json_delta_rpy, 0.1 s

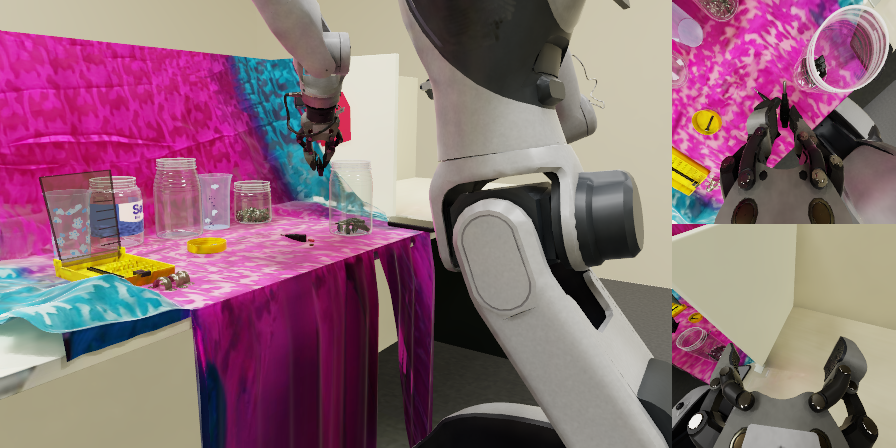R 351 -452 340, 89 37 -28, 37 -93 -3, 121. L 333 32 172, 33 -38 -86, -73 -68 2, 11. Camera -429 1017 274, 58 -79 -19, -81 -59 0

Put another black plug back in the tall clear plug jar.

{"left": {"position": {"x": -1.3, "y": -16.3, "z": 11.2}, "rotation": {"roll": -2.4, "pitch": -1.9, "yaw": -2.8}, "grip": 0.00}}
